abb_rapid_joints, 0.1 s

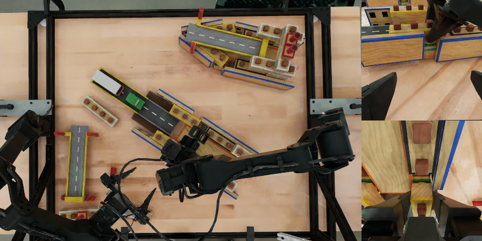R joints 16 123 96 -46 16 47, -74 11 64, 22 32 -92, -83 56 0, 31. L joints -48 116 73 -47 -64 -96, -165 113 91, 61 -66 -44, -71 -70 7, 79. Camera -3 -2 851, 2 0 -100, -1 -100 0
T_ROB_R: MoveAbsJ [15.9,123.3,95.7,-46.0,16.4,46.9], vmax, fine, tool0;
T_ROB_R: g_MoveTo 31.3;
T_ROB_L: MoveAbsJ [-47.8,116.4,72.9,-47.5,-63.9,-96.1], vmax, fine, tool0;
T_ROB_L: g_MoveTo 78.5;

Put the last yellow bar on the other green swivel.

T_ROB_R: MoveAbsJ [16.0,123.3,95.9,-46.4,16.3,47.0], vmax, fine, tool0;
T_ROB_R: g_MoveTo 46.5;
T_ROB_L: MoveAbsJ [-44.3,106.0,68.0,-50.9,-49.4,-100.2], vmax, fine, tool0;
T_ROB_L: g_MoveTo 79.8;
